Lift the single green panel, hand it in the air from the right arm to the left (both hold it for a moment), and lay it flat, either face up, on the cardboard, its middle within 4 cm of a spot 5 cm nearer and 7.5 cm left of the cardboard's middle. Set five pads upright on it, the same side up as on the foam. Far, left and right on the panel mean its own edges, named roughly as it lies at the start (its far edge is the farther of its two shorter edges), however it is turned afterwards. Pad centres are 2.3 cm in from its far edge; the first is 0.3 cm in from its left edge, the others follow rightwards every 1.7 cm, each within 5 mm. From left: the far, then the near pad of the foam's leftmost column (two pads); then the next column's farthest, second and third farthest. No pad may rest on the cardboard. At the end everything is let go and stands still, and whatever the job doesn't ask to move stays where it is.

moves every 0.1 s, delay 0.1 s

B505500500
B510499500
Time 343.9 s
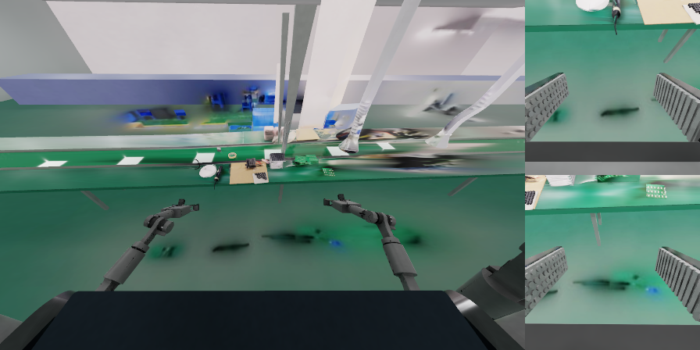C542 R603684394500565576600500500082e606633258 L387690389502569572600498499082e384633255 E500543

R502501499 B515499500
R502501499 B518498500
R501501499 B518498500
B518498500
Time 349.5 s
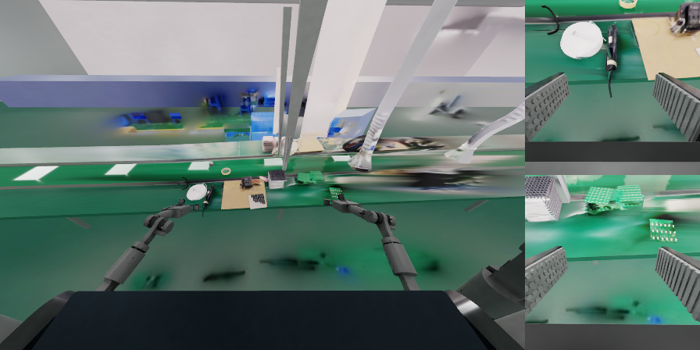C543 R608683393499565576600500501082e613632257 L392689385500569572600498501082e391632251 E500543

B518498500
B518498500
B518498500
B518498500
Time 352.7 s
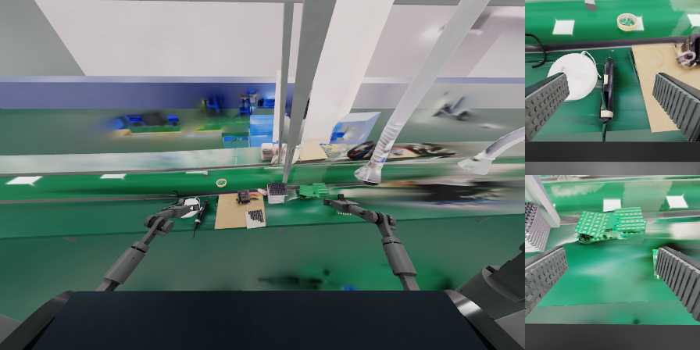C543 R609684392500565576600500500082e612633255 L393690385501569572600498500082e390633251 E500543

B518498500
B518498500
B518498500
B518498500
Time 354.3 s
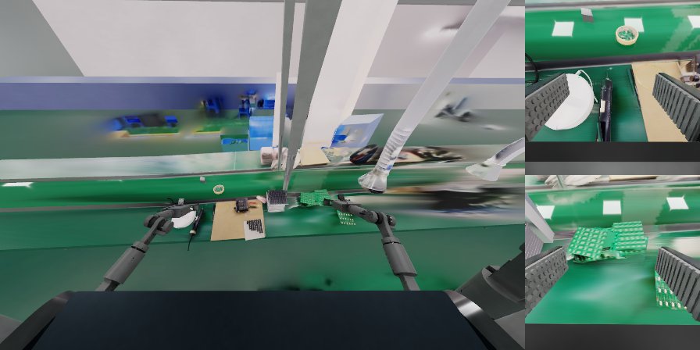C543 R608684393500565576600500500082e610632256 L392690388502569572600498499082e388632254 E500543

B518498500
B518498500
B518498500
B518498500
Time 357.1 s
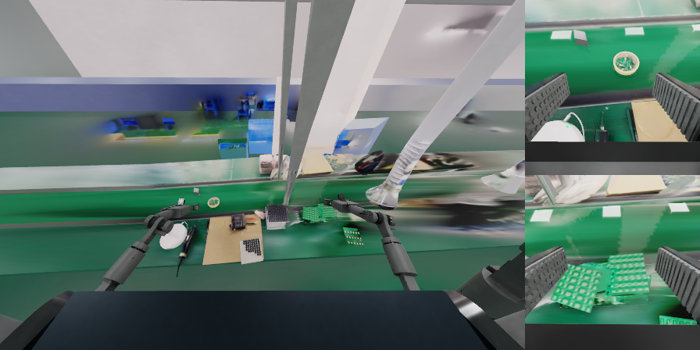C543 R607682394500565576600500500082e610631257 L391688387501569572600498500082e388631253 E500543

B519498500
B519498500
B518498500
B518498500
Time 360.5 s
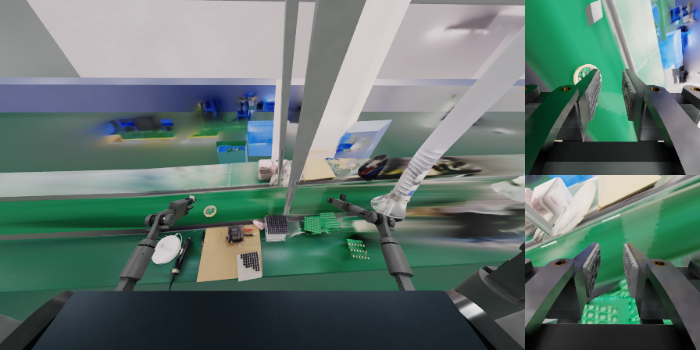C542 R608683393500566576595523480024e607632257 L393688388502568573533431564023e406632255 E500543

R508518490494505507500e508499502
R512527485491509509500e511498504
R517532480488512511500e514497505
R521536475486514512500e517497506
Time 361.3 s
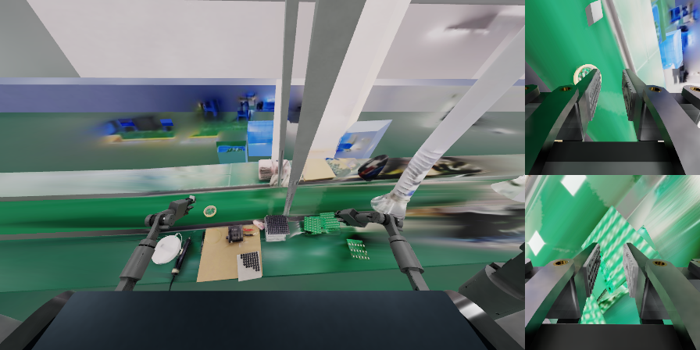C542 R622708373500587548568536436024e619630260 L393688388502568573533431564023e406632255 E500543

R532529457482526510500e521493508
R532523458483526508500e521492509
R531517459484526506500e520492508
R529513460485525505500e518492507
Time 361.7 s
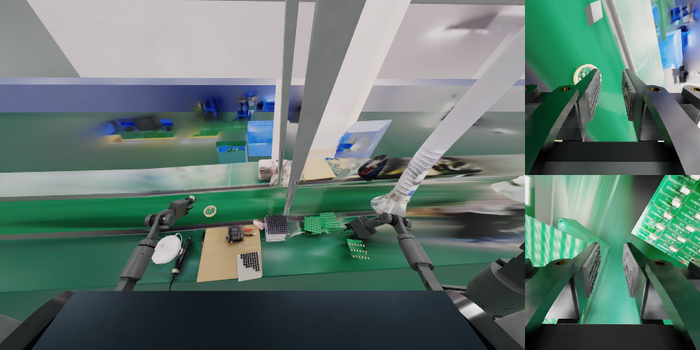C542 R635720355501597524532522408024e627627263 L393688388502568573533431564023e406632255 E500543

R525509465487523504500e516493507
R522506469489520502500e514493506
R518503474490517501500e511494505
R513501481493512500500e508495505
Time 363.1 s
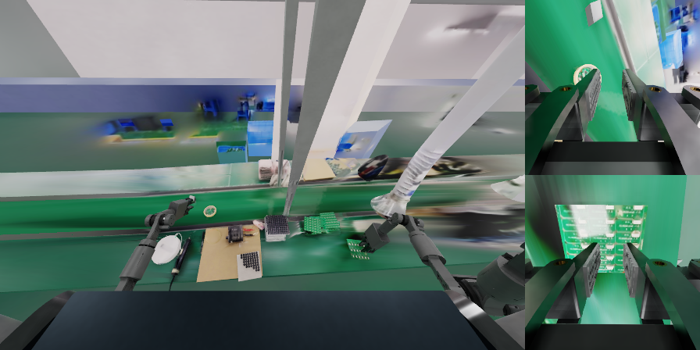C542 R650728337500600500489500401024e636622269 L393688388502568573533431564023e406632255 E500543

R525520498e507493513
R518513498e505495509
R508505498e502498503
R502500500
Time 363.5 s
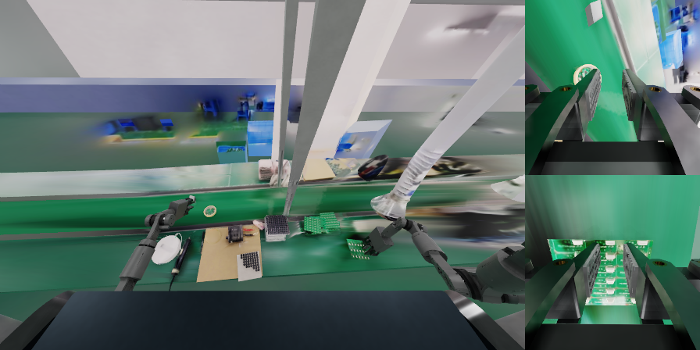C542 R658735336500600499489499401024e638620274 L393688388502568573533431564023e406632255 E500543

hold
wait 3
R500502500e499501499
R500506500e498500502
R500507500e498500502
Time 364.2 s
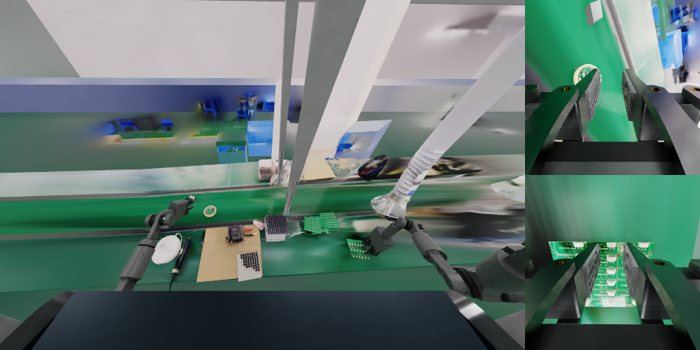C542 R659735336500600499489499401024e638620274 L393688388502568573533431564023e406632255 E500543

R499504499e499500500
hold
hold
hold
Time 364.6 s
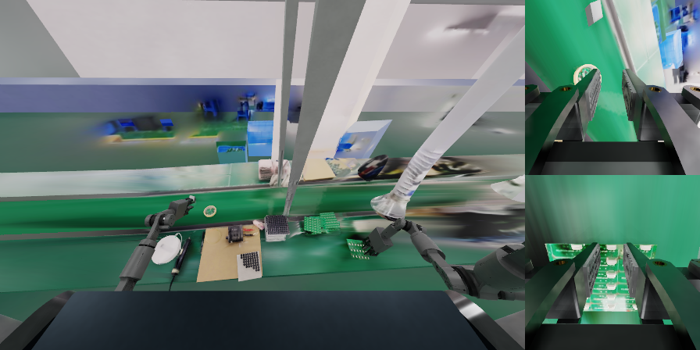C542 R659737336500600499489499401024e638620275 L393688388502568573533431564023e406632255 E500543

hold
R500500500500501500476
R500499500500501500476
R500499500500500500486
R500500500500500500492
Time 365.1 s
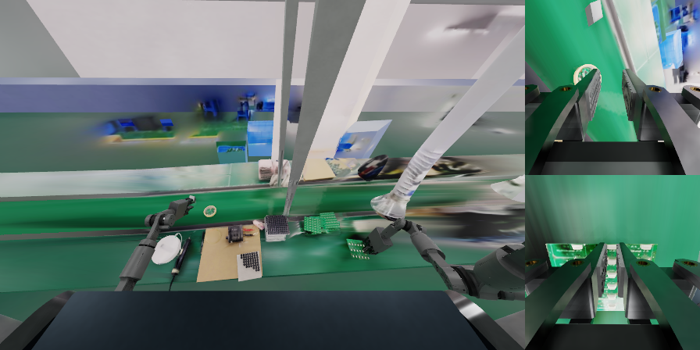C542 R659737337500600499488499401009e638620275 L393688388502568573533431564023e406632255 E500543

R500500500500500500492
R500500500500500500492
R500500500
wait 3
R500489500
R500479500
R495468495
R490460489
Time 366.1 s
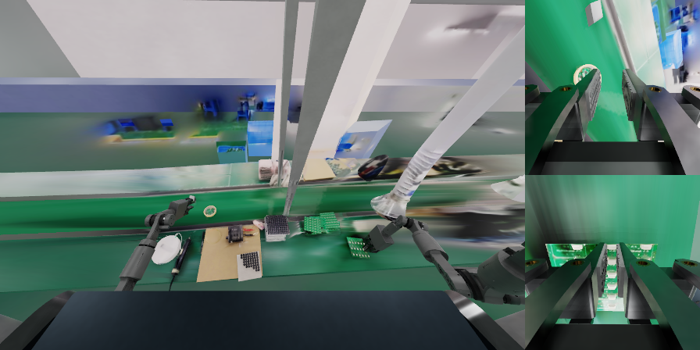C542 R657730337499600500489500401009e639620272 L393688388501568573533431564023e406632255 E500543

R486457484
R484457482
R483457482
R482457483
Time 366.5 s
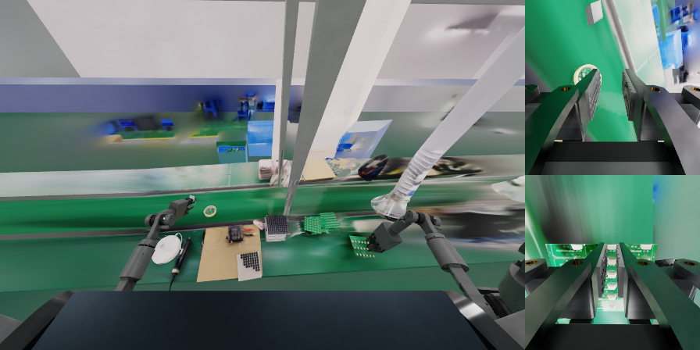C542 R651712331500600500488500401009e643620259 L393688388502568573533431564023e406632255 E500543

R482457483
R483456483
R483458484
R484460485
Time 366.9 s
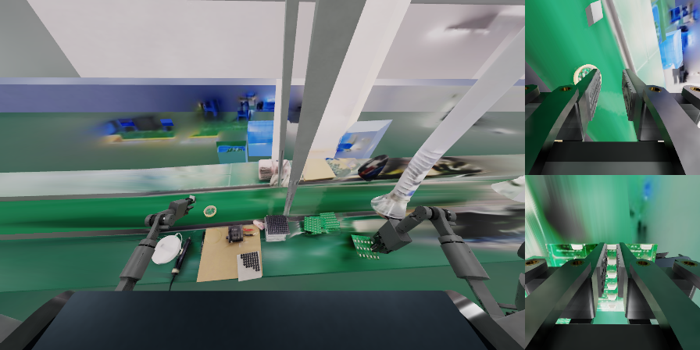C542 R643693323500600500488500401009e645619252 L393688388502568573533431564023e406632255 E500543

R488469489
R492478493
R496489496
R499497499
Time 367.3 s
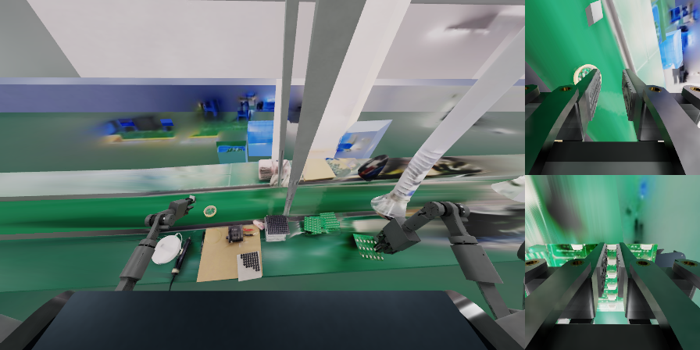C542 R638682319500600500488500401009e646619249 L393688388502568573533431564023e406632255 E500543

hold
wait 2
R496503501500501501492e497501500
R484512504499504502492e491505504
R468523507498507505492e482510510
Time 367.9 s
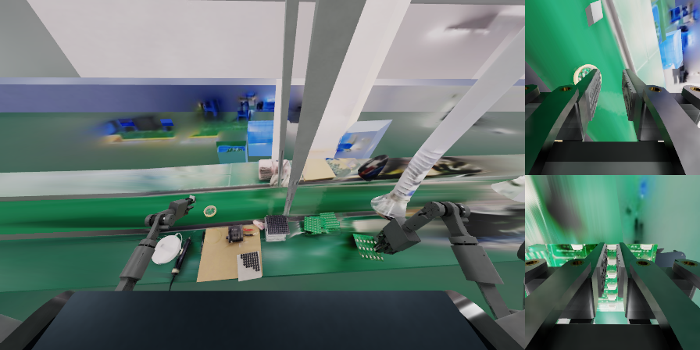C542 R637683318499600499487499401009e645619250 L393688388502568573533431564023e406632255 E500543

R449532509496508507492e473514515
R433539509494509508492e465516521
R416543510493509508492e458516526
R401544507492508507492e451515529
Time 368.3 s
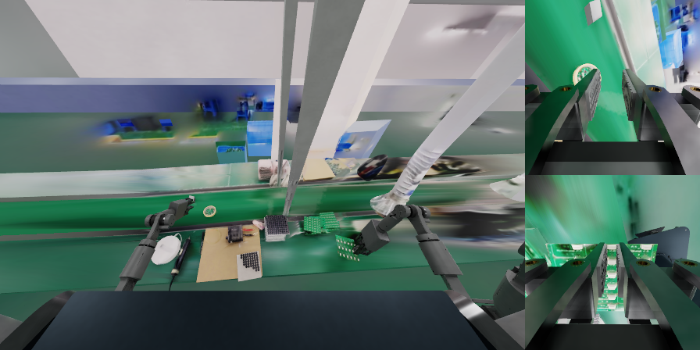C542 R614698322490599493474491404009e633625256 L393688388502568573533431564023e406632255 E500543

R390540502492505506492e446512532
R383534497492502503492e442508533
R381527492494498500492e439503534
R384518489497495498492e439498532
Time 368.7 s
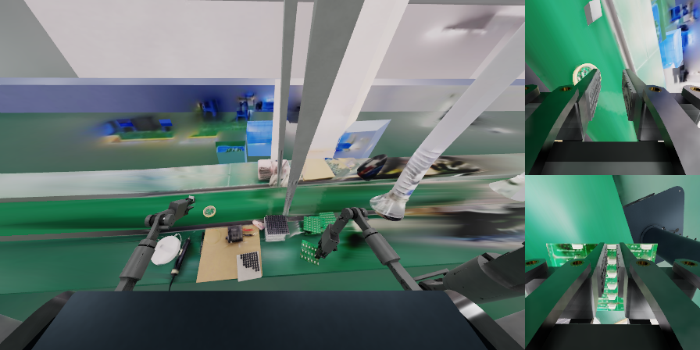C542 R569714321484597483467478408009e611629269 L393688388501568573533431564023e406632255 E500543

R394512486500493496492e441493530
R405506486504491495492e444489526
R418502487507490495492e448487521
R431499491509491495492e453485517
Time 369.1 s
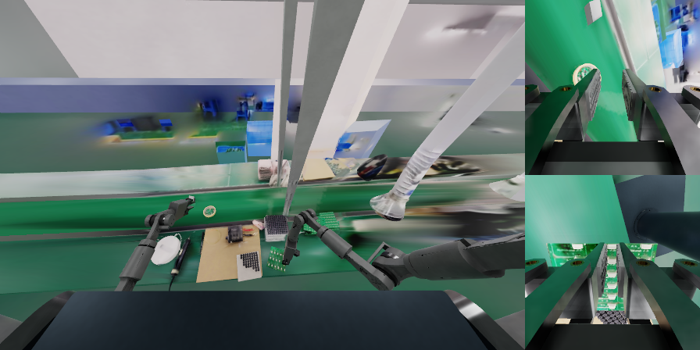C542 R527720316492598484474482405009e587626280 L393688388501568573533431564023e406632255 E500543

R445497495510492496492e460485514
R457496498510492497492e468486510
R471496500508494497492e476489507
R484497500505496498492e486493504
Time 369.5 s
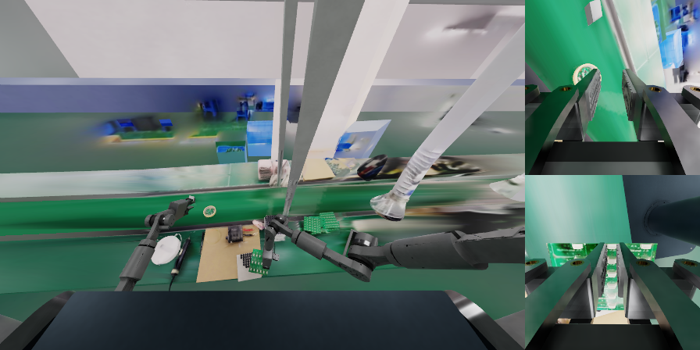C542 R506719314499600497484497401009e572621285 L393688388501568573533431564023e406632255 E500543

R493498500e495497502
R498499500
hold
hold
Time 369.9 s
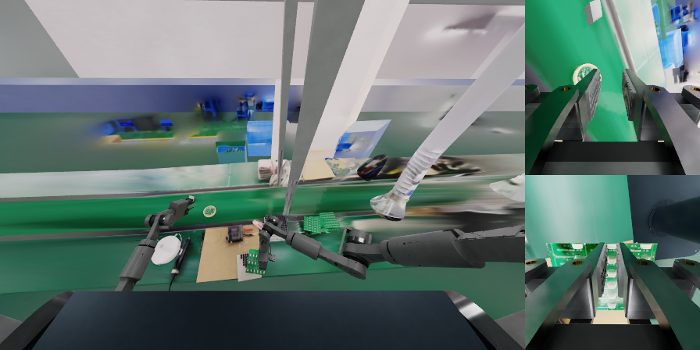C542 R503718314500600500487500401009e569619286 L393688388501568573533431564023e406632255 E500543

hold
L505500500500500499500e499500501
L518501502499501496500e500500503
L536502503497502493500e501499507
L553502503496503491500e502499509
L569502501495505489500e503498511
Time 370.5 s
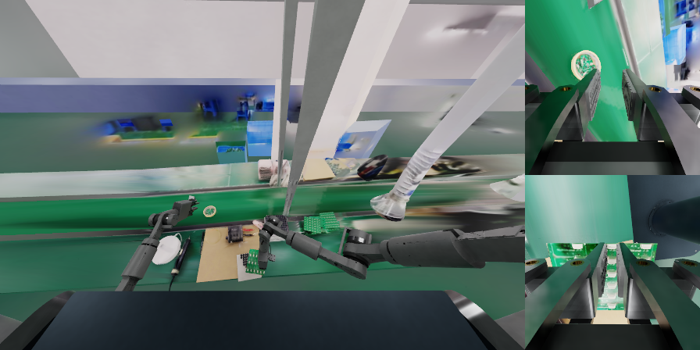C542 R503718314500600500487500401009e569619286 L402690387507571570528431566023e406632256 E500543

L581504497492505487500e504498514
L589504490490505487500e505497517
L594504482488506488500e506497517
L594506472486506489500e507496518
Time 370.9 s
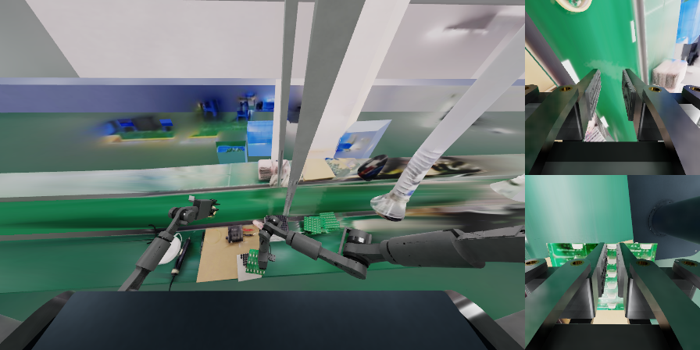C542 R503718314500600500487500401009e569619286 L437692384526576559520436574023e407631262 E500543

L591506463485505491500e507495519
L584509454483504494500e508495519
L574512447482504498500e509494520
L562514443483503501500e510493520
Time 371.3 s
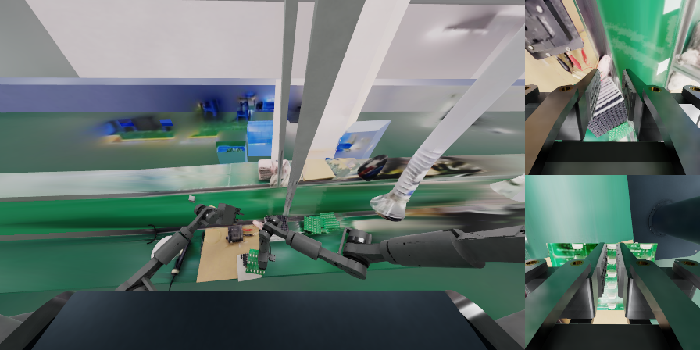C542 R503718314500600500487500401009e569619286 L474696367539584537517454587023e410629270 E500543

L549516440483502504500e510493518
L534517441484501508500e511493518
L522517445487500510500e510493517
L510517449489499512500e509493515
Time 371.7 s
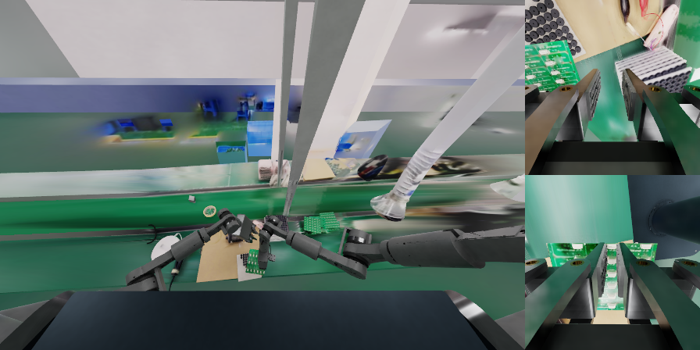C542 R503718314500600500487500401009e569619286 L493703341532594514519479596023e415627277 E500543

L500516455491498513500e509493514
L493514463494497513500e509494512
L488513470495497513500e508494510
L487510477497497511500e507495509
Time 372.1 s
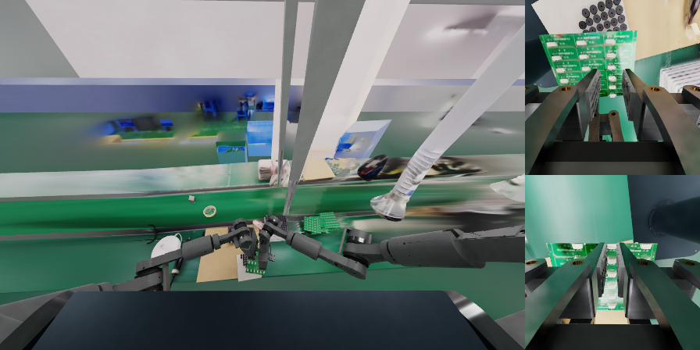C542 R503718314500600500487500401009e569619286 L492710322514599502517496598023e418624283 E500543

L488507484499497509500e506496505
L490505488499498507500e505497504
L493502495500499504500e503498502
L498501499e501499500
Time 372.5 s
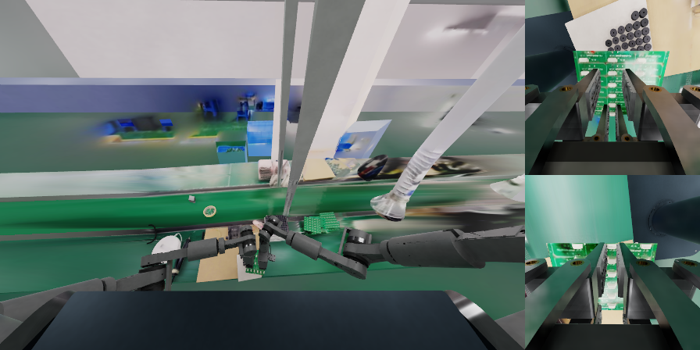C542 R503718314500600500487500401009e569619286 L488713315502600499514500599023e420622285 E500543

hold
hold
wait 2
L497506501e500500500
L492517502e498501499
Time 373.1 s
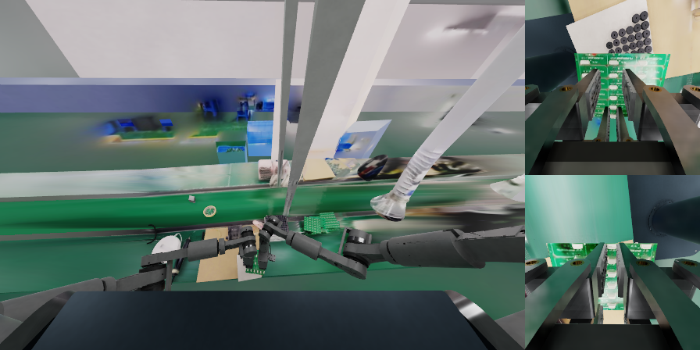C542 R503718314500600500487500401009e569619286 L487714315501600500513500599023e420622285 E500543

L491519502e498501498
L494510501e500500499
L499502500
hold
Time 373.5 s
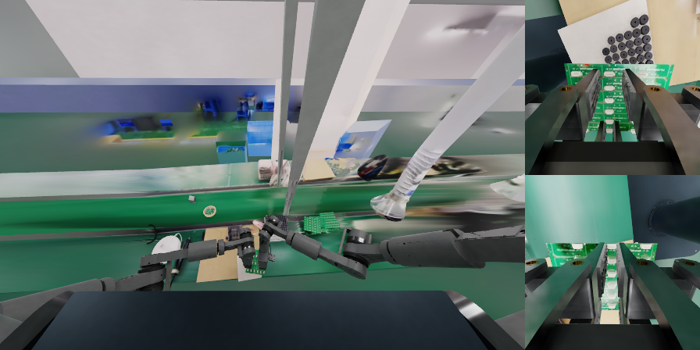C542 R503718314500600500487500401009e569619286 L485719317501600500513500599023e420623285 E500543

hold
hold
L500500500500500501477
L500500500500500501477
L500500500500500500487
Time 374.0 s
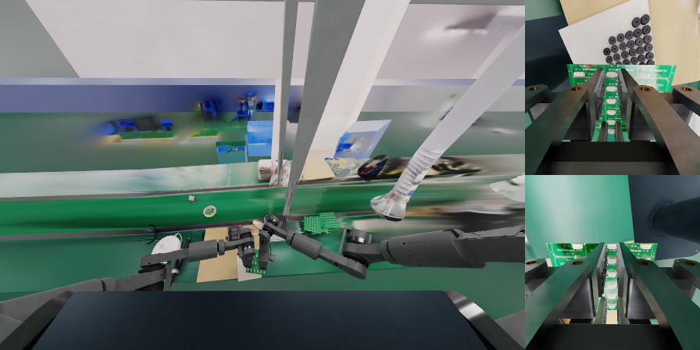C542 R503719314500600500487500401009e569619286 L485719316501600500513500599011e420623285 E500543

L500500500500500500492
L499500500500500500492
L500499500500500500492
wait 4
R500500500500500500522
R500500500500500500522
R500500500500500500520
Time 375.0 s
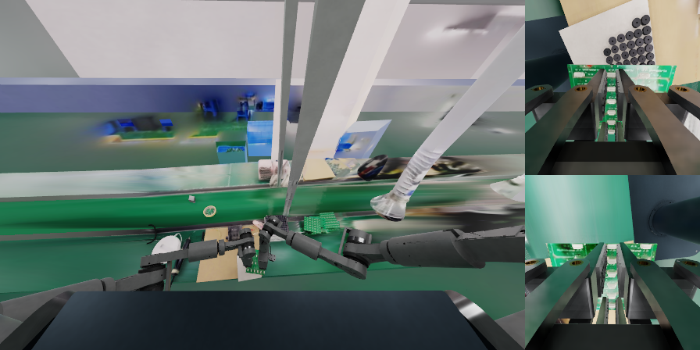C542 R503719314500600500487500401017e569619286 L485719316501600500513500599009e420623285 E500543

R500500500500500500506
hold
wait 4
R501497500 L494500501500502500492
R502494500 L488501502500503500492
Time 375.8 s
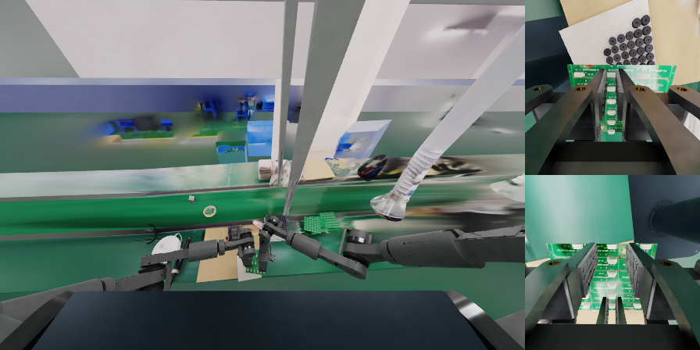C542 R503718314500600500487500401029e569619286 L485719316501600500514500599009e419623285 E500543

R501493500 L485501503500503500491
R502494500 L485501502500504500491
R503491500 L486501503500510500491
R504488500 L486501503500515500492
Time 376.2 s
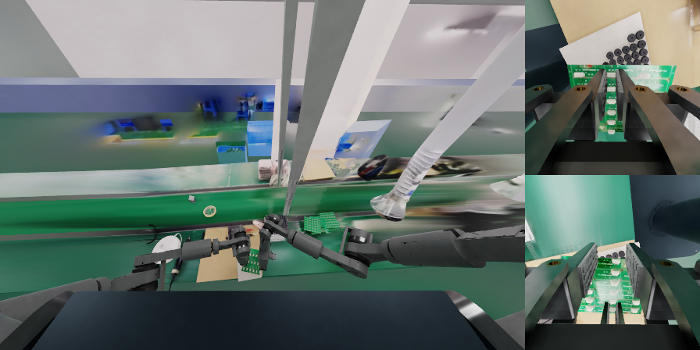C542 R504715315500600501487501401029e570620287 L479719318501600500521500598009e414623286 E500543

R502492500 L491500503500509500492
R504493500 L493501502500510500492e490494514
R506490499 L493501502500516500491e488492519
R507489500500501500500 L490501505500519501491
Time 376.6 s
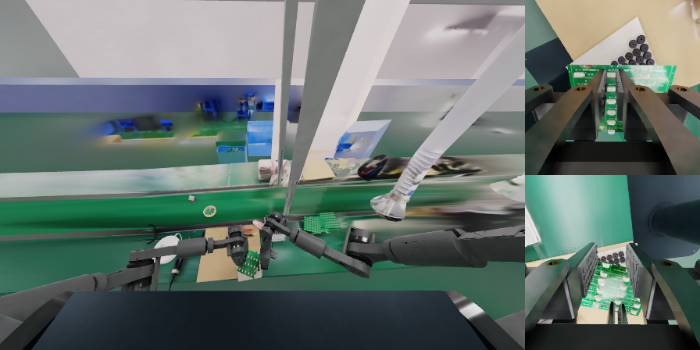C542 R505711314500600501487501401029e573620287 L475720317501600499539501592009e409622289 E500543

R508489500 L491501505500519501492
R510491500500502500500e509505492 L491501504501518500492
R511492500500504500500e508506490 L491501503500518500492e488491516
R511493499500504501500 L491501503500519500491e489490518
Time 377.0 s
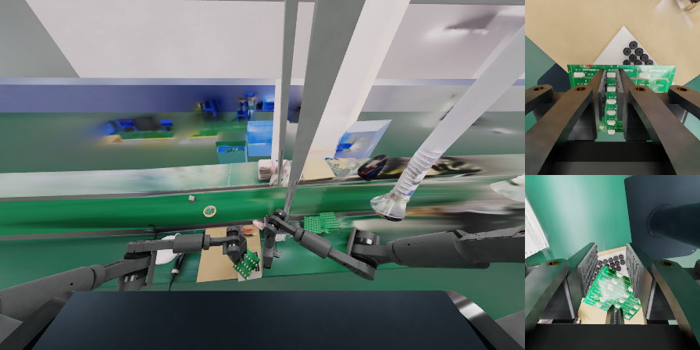C542 R509707314500600501484501401029e576622286 L472721318501600499563500577009e405620294 E500543

R512494500500503501500 L491501506501519500491
R514494500500503500500 L491502504500518500491
R513494501500503500500 L491501504500518500491
R512494501500503500500e505505489 L491501504501518500491
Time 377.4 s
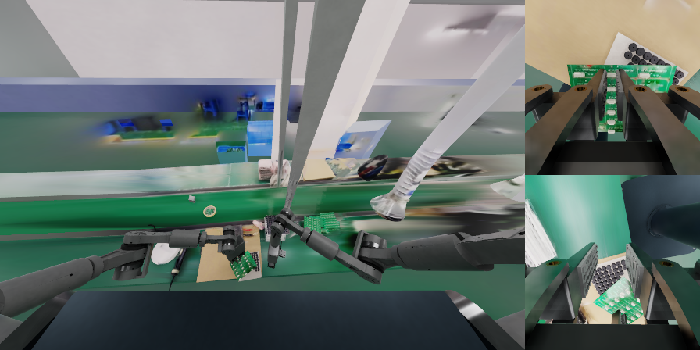C542 R514704314500600501479501402029e581624284 L468721320501600499583500556009e401617300 E500543

R513494500500503500500e503506486 L491502504500519500491
R512494498499504500500 L492502504500519500491e494490513
R512494500500503500500 L492502505501518500491
R512494501500503500500 L491502504501519501491
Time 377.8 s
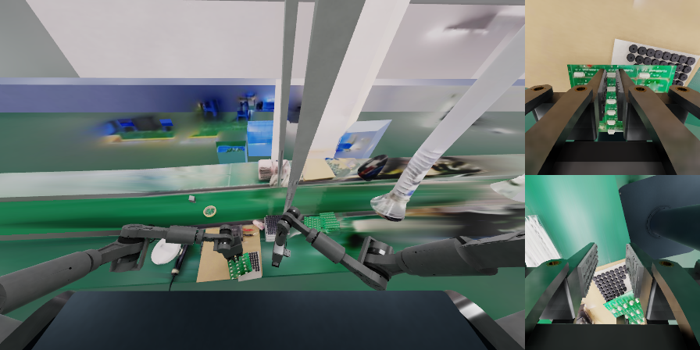C542 R519701314500600501475501403029e584626280 L465722321501600499595499531009e398614304 E500543

R513495500500503500500e505504489 L490503504500518501491
R513495500500503500500e503504487 L491503504500518500491
R512494498500504500500 L490503504500518500491
R512494500500503500500 L490503504500518500491
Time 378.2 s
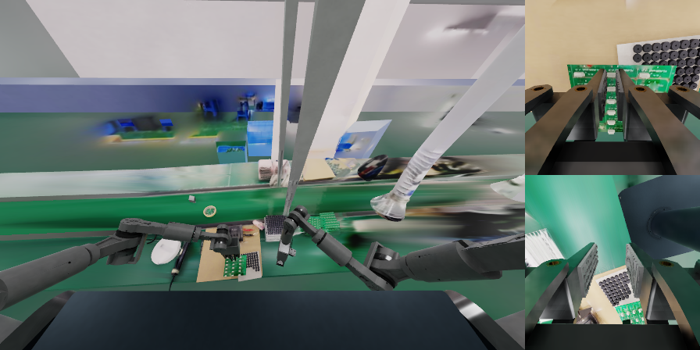C542 R524699314500600501470501404029e587627277 L461724322501600499600499503009e395611307 E500543

R513494500500503500500 L490503504500519500491
R513494500500503500500 L490503504500519500491
R512494500500503500500e502503489 L491504504500518500491
R512494501500503500500e500503487 L490504505500518500491
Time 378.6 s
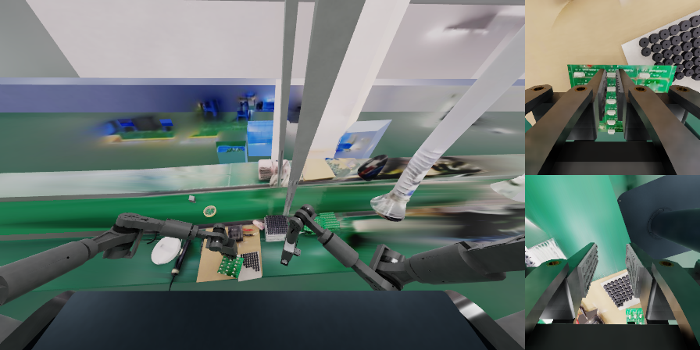C542 R530697315500600501466501406029e590628275 L457725324501600499597499474009e393609310 E500543

R511494499499504500500 L490504504500518500491
R512494499500503500500 L490504504501518500491
R512494500500503500500 L491504504501518500491
R508497500 L495502502500510501491
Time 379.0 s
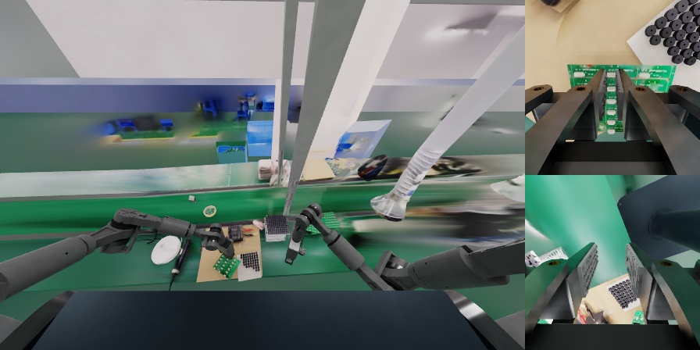C542 R535694315500600500462500407029e591629272 L454727325501600499586498449009e391606313 E500543

R502499501 L495502503500510501491
Re496501494 L492504504500517500491
Re495501493 L491505503500518500491
L492505503500516500491
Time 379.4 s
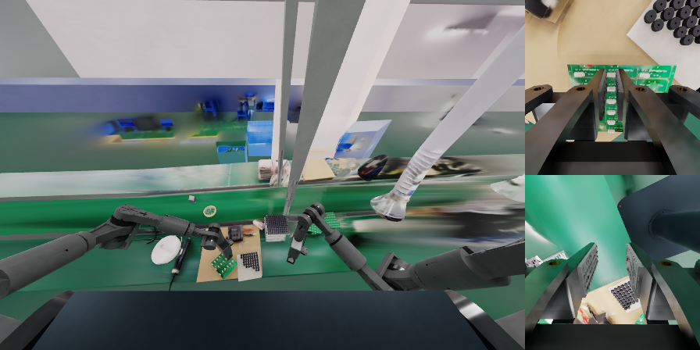C542 R536694315500600500461500408029e591629271 L451728326501600499572498431009e391605314 E500543

L495503502500511500491
L495503502500506500491
L495503502500505500491
L495504502500504500491
